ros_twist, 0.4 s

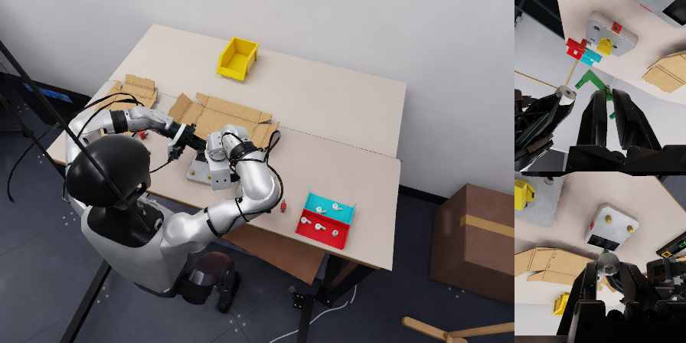R 263 -60 162, 27 34 -90, -58 81 13, 23. L 300 -18 135, 7 -87 -49, 86 30 -41, 8. Camera -145 -360 937, 46 19 -86, 38 -92 0

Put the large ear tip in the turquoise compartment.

right_twist: {linear: {x: 0.000, y: -0.005, z: -0.003}, angular: {x: 0.02, y: 0.03, z: -0.05}}
right_gripper: {position: 0.010}
left_twist: {linear: {x: -0.002, y: 0.008, z: -0.004}, angular: {x: 0.01, y: -0.01, z: 0.01}}
left_gripper: {position: 0.000}
